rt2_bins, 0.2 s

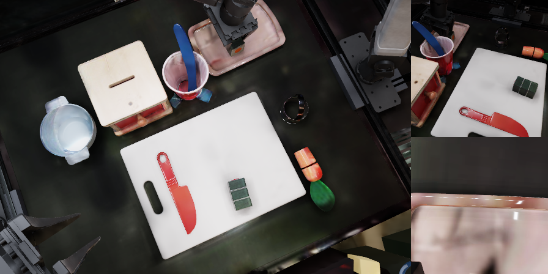R 195 -197 32, 24 2 -97, 11 -99 0, 34. L -90 202 246, 30 -82 -49, -94 -35 1, 45. Camera -117 14 735, 17 -8 -98, -40 -92 0

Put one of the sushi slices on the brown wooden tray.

0 129 130 126 129 126 129 255 128 128 128 128 128 128 102
